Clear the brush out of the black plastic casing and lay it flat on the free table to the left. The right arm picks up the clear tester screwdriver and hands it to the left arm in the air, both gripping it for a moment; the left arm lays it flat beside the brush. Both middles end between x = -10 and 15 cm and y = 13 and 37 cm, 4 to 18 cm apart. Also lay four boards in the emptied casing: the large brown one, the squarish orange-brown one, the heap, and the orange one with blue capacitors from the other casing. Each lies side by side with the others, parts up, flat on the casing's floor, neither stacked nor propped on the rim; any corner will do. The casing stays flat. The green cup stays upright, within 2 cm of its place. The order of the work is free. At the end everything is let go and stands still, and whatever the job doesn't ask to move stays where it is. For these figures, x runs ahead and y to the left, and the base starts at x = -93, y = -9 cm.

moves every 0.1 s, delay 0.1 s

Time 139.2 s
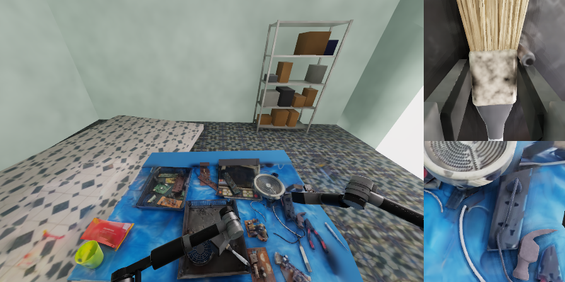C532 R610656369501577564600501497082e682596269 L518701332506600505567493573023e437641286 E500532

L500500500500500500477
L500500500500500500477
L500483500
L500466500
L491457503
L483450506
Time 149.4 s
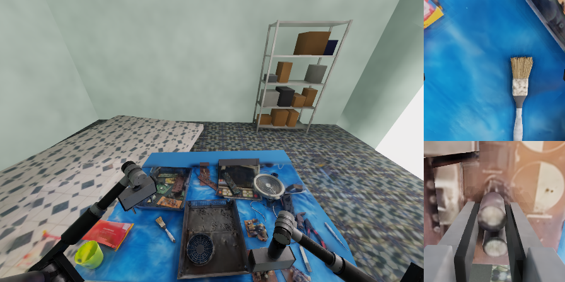C532 R556699307501600500600499507014e633645271 L414671364490599510571500570081e377639293 E500532

R496460506
R490461514
R486464520
R487472518
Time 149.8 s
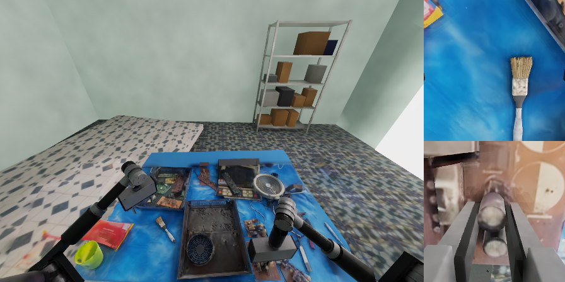C532 R553682312501600500600499507014e628642280 L414671364490599510571500570081e377639292 E500532

R490480513
R494489507
R498496502
hold
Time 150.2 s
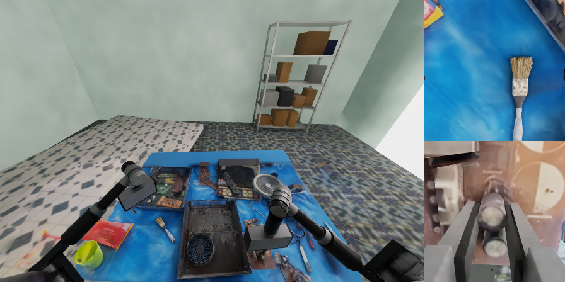C532 R551677316501600500600499507014e624640286 L414671364490599510571500570081e377639292 E500532

hold
R499499501e499500500
R497500504500498501490e498499501
R494500508500495501490e496499503
R492500512500493500490e492499505
R489501516500491501490e489498506
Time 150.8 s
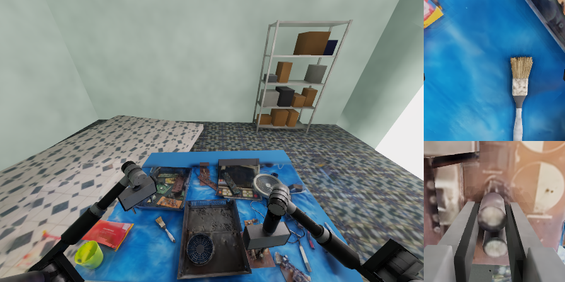C532 R549677318500600500599500512014e622640287 L414671364490599510571500570081e377639292 E500532

R487501519500489501490e488498507
R486501520500487501490e486497508
R484501522500486502490e485497509
R483502524500484501490e483496510
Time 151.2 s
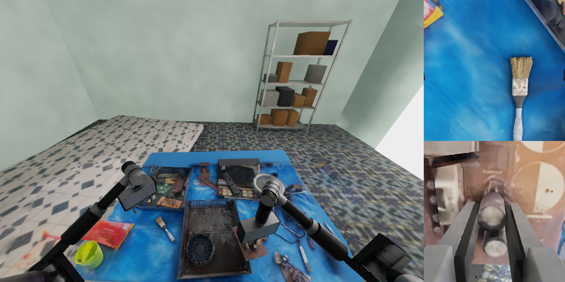C532 R544678326498600500595502530014e617639290 L414671364490599510571500570081e377639292 E500532

R483502526501483501490e481495510
R481502526501482501490e480495510
R481503526500481501490e479494511
R481503526500481501490e479493511
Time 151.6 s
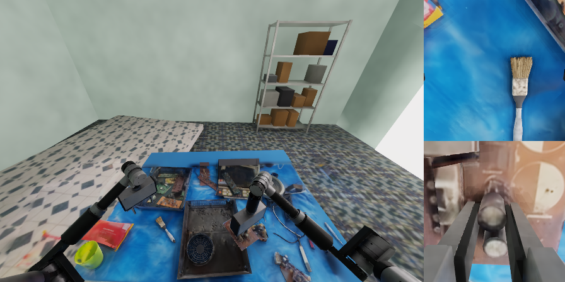C532 R536680339497600500581503559014e608637295 L414671364490599510571500570081e377639292 E500532

R481502526501480500490e478492510
R482503524501479500490e478492509
R482504523501479500490e478492509
R483504521501480500490e478491508
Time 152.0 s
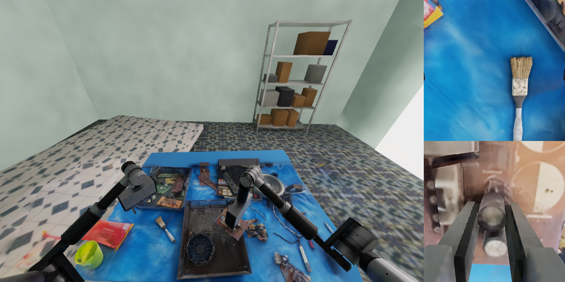C532 R529681349496600500561502579014e600634299 L414671364490599510571500570081e377639292 E500532

R484504520500480500490e478491508
R485504518500480499490e478491507
R486504516500482499490e480491507
R487503514500482499490e482491506
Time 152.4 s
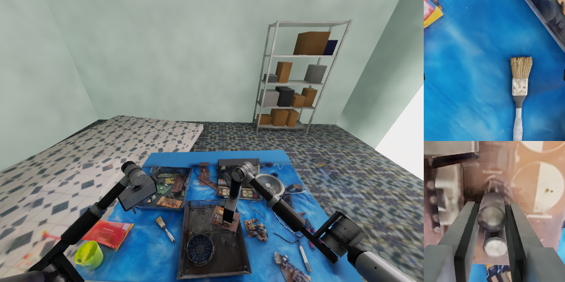C532 R523684358497600500534501594014e591631302 L414671364490599510571500570081e377639292 E500532

R489504512500483499490e483492504
R489503510501485499490e485493503
R492503508500487499490e487493503
R493503507500489499490e488494503
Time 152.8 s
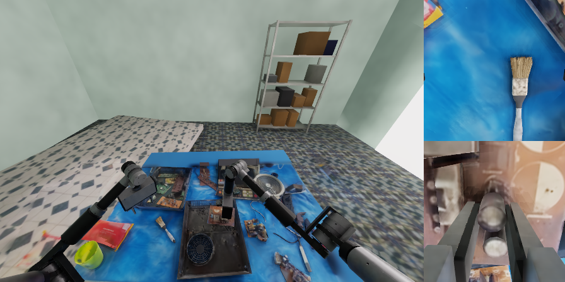C532 R519686363499600500510500599014e585628304 L414671364490599510571500570081e377639292 E500532

R495502505500492499490e491495502
R496501503500494499490e493496501
R497500502500496500490e495497501
Re498499500
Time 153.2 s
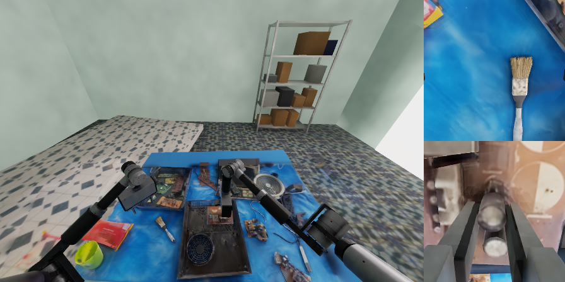C532 R517687365500600500498500600014e581626305 L414671364490599510571500570081e377639292 E500532

hold
hold
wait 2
R499505500
R499510500
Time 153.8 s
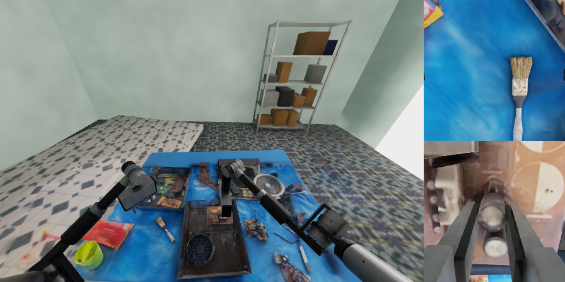C532 R517687366499600500498500600014e581626305 L414671364490599510571500570081e377639292 E500532

R500511499
R500511500
R500511500
R500511499
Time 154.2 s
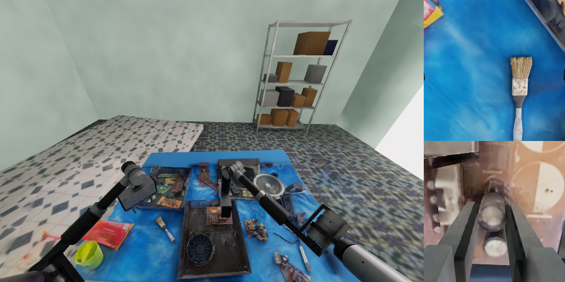C532 R517690367499600501498499600014e580627305 L414671364490599510571500570081e377639292 E500532

R500512499e494504494
R500512499e494504494
R499509499
R500507499
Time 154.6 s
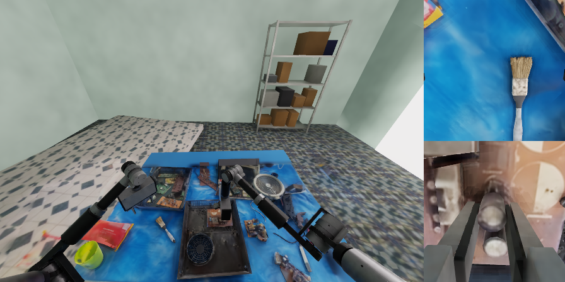C532 R517696367500600501498499600014e579628303 L414671364490599510571500570081e377639292 E500532

R500505499
R500504500
R500503500
R500503499
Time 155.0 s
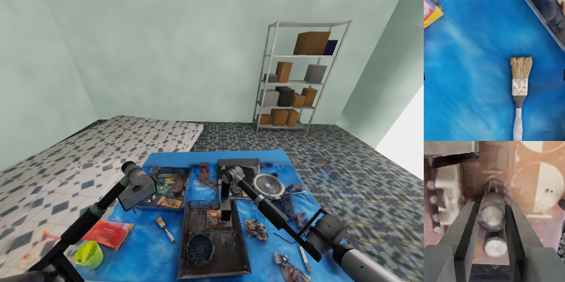C532 R517698367499600501498499600014e579629302 L414671364490599510571500570081e377639292 E500532

R500501500500501500514
R500500500500501500514
R500500500500500500505
hold
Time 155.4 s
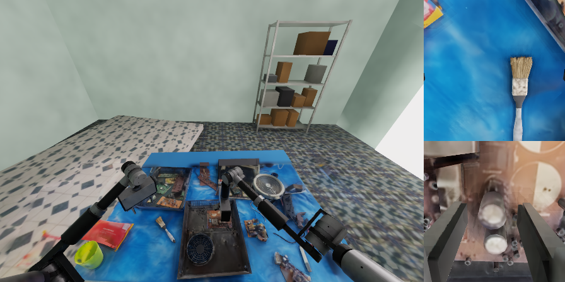C532 R517698367499600501498499600028e579629302 L414671364490599510571500570081e377639292 E500532

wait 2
R500483499
R501467499
R510459498500500500530
R519456495500500500530
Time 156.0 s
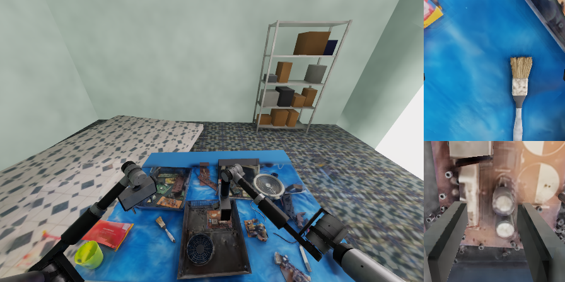C532 R517691364500600499498501600040e580628303 L414671364490599510571500570081e377639292 E500532

R521464495500500500531e514503500
R519473496501500500524e511504498
R509485498501501501505
R502497500
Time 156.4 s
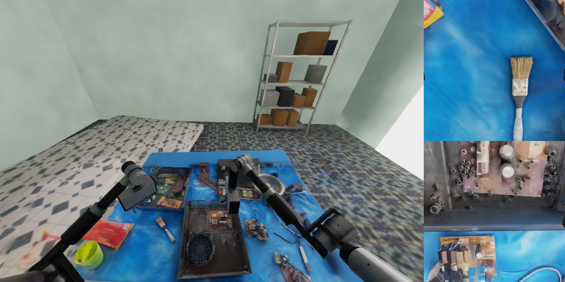C532 R524676363500600501498499600082e585628304 L414671364490599510571500570081e377639292 E500532

hold
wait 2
R515510496499498502500e515510493
R548531485498494507500e549531472
R576545472499492508500e574543452
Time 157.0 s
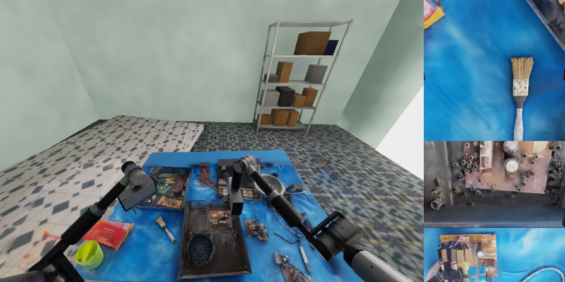C532 R529679361496600500495499600082e591632301 L414671364490599510571500570081e377639293 E500532

R566535473500494505500e561531456
R531516486e527512479
R507503497
hold
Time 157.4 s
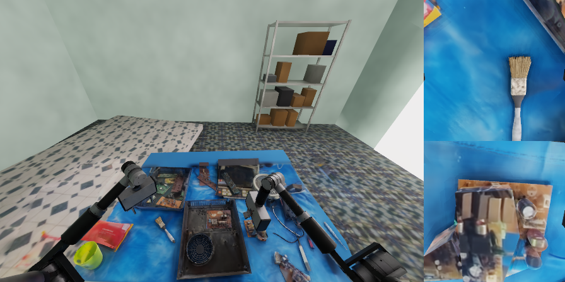C532 R550691352490599498488501599082e610643287 L414671364490599510571500570081e377639292 E500532

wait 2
R505503501
R510506502
R508505501
R506505501
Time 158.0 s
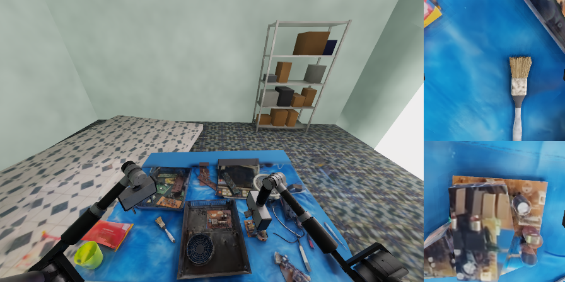C532 R552692353490599499488500599082e611643286 L414671364490599510571500570081e377639292 E500532

R507506502
R504507501
R501507500
R499507500
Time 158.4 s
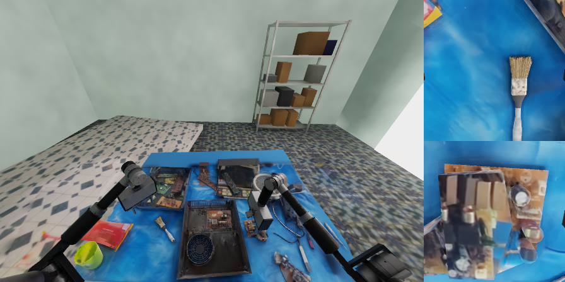C532 R554694354489599499488499599082e613643286 L414671364490599510571500570081e377639292 E500532

R499506499
R500506499
R500507500
R499507500
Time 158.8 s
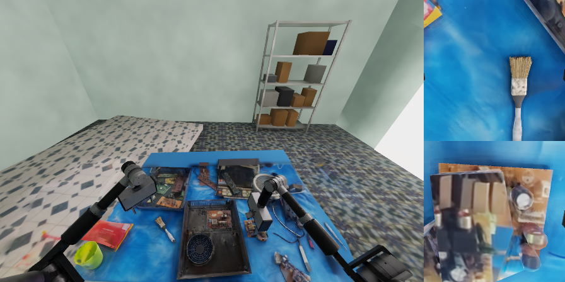C532 R554697354489599500488499599082e613644285 L414671364490599510571500570081e377639292 E500532

R499506499
R499506499
R499506500
R500506500
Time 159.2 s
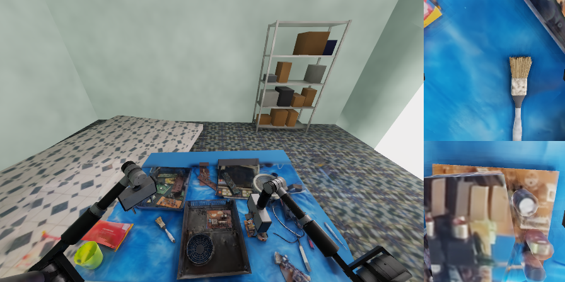C532 R553700354489599499488499599082e612644284 L414671364490599510571500570081e377639292 E500532

R500504499
R500503499
R500503500
R500501500500500500460
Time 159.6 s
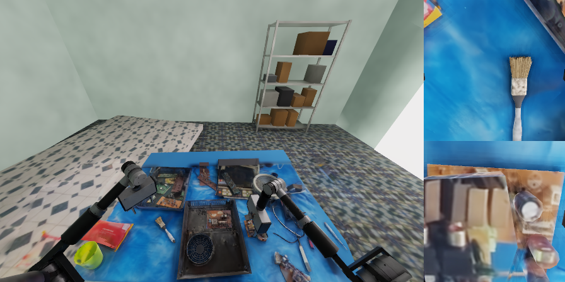C532 R553701354489599499488499599082e612644284 L414671364490599510571500570081e377639292 E500532

R500500500500500500460
R500500499500500500460
R500500499500500500460
R500500500500500500460
